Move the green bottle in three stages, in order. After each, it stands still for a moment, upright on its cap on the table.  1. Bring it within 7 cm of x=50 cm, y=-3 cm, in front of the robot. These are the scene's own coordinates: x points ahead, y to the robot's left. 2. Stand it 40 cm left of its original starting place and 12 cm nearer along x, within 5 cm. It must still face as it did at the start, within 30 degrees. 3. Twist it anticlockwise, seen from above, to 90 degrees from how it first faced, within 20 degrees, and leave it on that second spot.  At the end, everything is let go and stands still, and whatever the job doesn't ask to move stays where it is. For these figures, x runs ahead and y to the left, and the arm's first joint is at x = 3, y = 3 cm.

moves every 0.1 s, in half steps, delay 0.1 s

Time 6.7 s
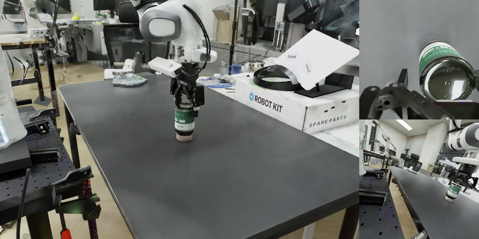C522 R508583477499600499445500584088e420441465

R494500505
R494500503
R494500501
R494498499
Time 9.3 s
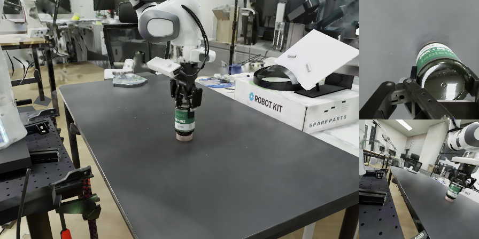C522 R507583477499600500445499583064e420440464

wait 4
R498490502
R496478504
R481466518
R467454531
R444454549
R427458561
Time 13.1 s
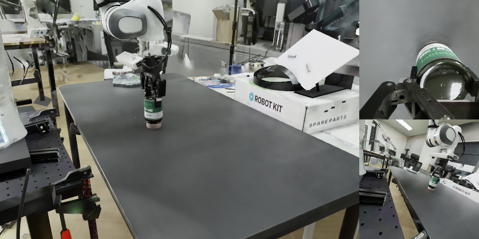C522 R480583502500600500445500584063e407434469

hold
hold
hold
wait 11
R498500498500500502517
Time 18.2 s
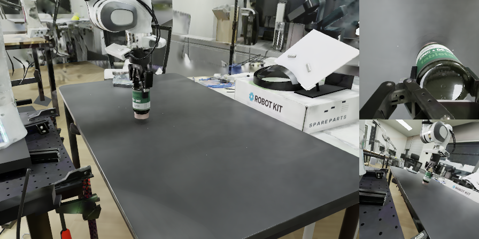C522 R466579515498600500444498583063e399431469

R435478538499504494490
R437480540499504494490
R435482542499504494490
R426484551499504494490
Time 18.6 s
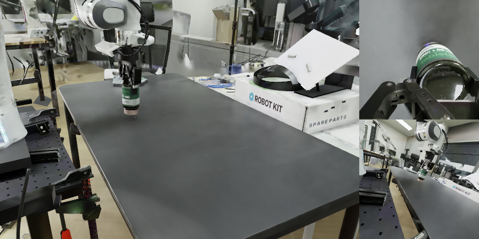C522 R456578522497600500444499583063e395429469

R439486541499504494490
R438488544501504494490
R436490546501504494490
R428490552501504494490
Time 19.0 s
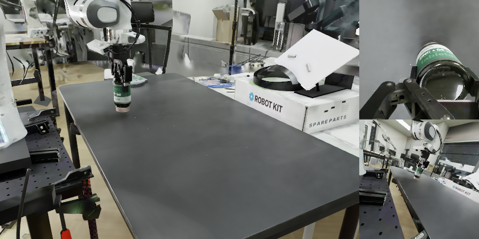C522 R447578529497600499444499583063e393429470

R444490543501504492490
R442494545501504492490
R446498543501504492490
R447500543503504494490
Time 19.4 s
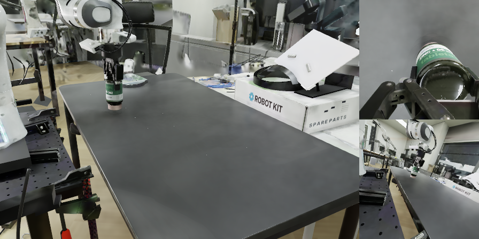C522 R438578536497600498444499583063e391429472

R455502538503504494490
R463508533503504494490
R470512529503504494490
R474516526503504494490
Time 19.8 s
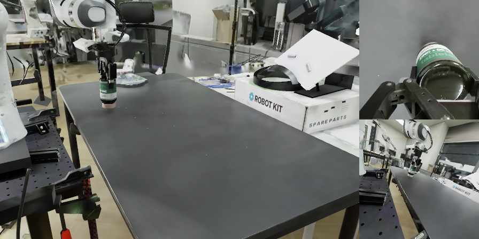C522 R432579540497600498444500583063e389429473

R478516524503502494490
R482514522503502494490
R486510519503504494490
R489512517503504494490
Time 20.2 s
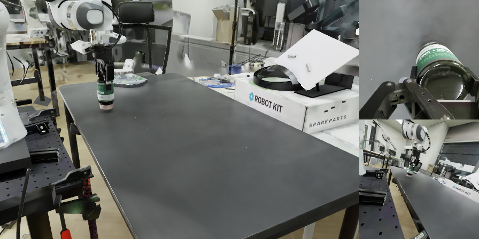C522 R429581542497600498444500583063e390430475

R491516517503504494490
R493518517503502494490
R493514515504502496490
R495508514504504496490
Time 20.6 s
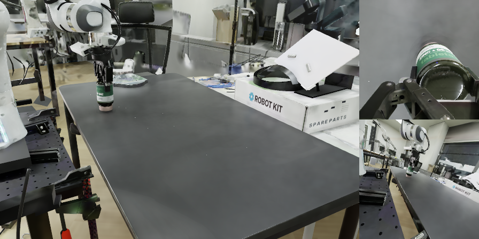C522 R428583543498600498444500583063e391430476

R497504514504504496490
R497500514504504496490
R497500514504504496490
R497502512504502496490
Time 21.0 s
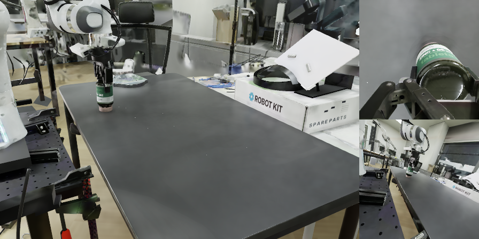C522 R428583543498600499444500583063e391431477

R499502508
hold
R502500496
R504500496
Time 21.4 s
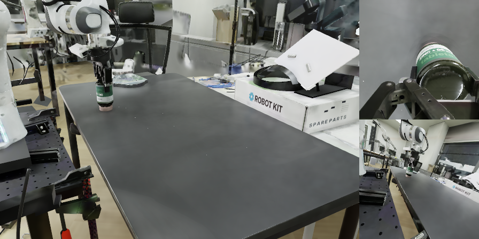C522 R427583545500600500445500583063e391431478

R502500496
R500500496
hold
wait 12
R498500498498500500517
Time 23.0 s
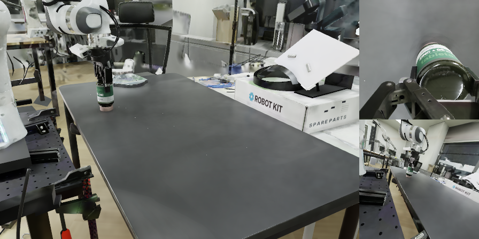C522 R427583545500600500445500584063e391431478

R500500498498500500517
R500500498498500500517
R502498500500500500511
R504496504
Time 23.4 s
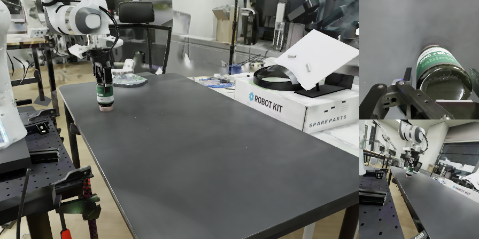C522 R427584544500600500445500583079e391431478

R506494505
R506494505
R505494506
R505496506
R503496506
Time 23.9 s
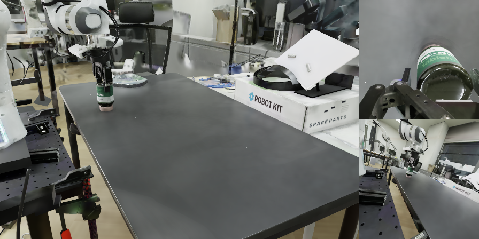C522 R427584544500600500445500583080e391431478

R502498504
hold
hold
hold
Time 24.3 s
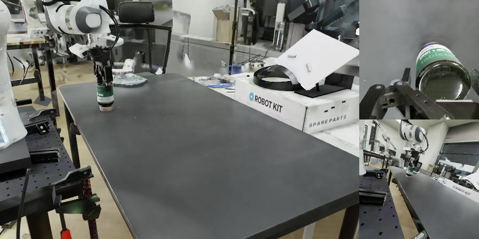C522 R427583545500600500445500583080e391431477

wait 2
R500502498498500500460
R500502498498500500460
R500502498498500500460
R500502498498500500460
